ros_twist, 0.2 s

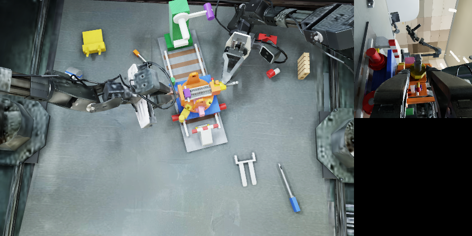R 132 -105 101, -97 23 4, 5 3 100, 21. L 87 23 114, 25 -85 -47, 96 29 -2, 0. Camera -184 7 948, 25 1 -97, 5 -100 1

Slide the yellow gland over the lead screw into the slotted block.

right_twist: {linear: {x: 0.009, y: -0.009, z: -0.004}, angular: {x: 0.07, y: -0.10, z: 0.01}}
right_gripper: {position: 0.044}
left_twist: {linear: {x: 0.000, y: 0.000, z: 0.000}, angular: {x: 0.00, y: 0.00, z: 0.00}}
left_gripper: {position: 0.000}
